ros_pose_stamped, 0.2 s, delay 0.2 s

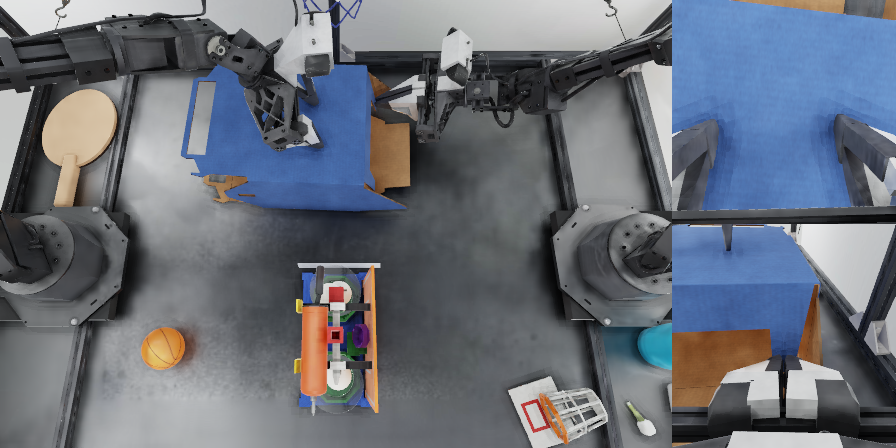R 291 -77 68, 14 94 -32, 99 -14 2, 0. L 206 36 140, 4 -51 -86, -100 -9 0, 70. Camera -127 0 688, 29 1 -96, 0 -100 -1
right_pose: {position: {x: 0.2907, y: -0.0775, z: 0.0676}, orientation: {x: -0.608, y: -0.538, z: -0.446, w: 0.376}}
right_gripper: {position: 0.0000}
left_pose: {position: {x: 0.2062, y: 0.0363, z: 0.1402}, orientation: {x: 0.712, y: -0.651, z: 0.193, w: 0.179}}
left_gripper: {position: 0.0699}

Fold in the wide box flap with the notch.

right_pose: {position: {x: 0.2869, y: -0.0792, z: 0.0601}, orientation: {x: -0.602, y: -0.545, z: -0.444, w: 0.378}}
left_pose: {position: {x: 0.2053, y: 0.0379, z: 0.1349}, orientation: {x: 0.712, y: -0.654, z: 0.185, w: 0.174}}
left_gripper: {position: 0.0705}
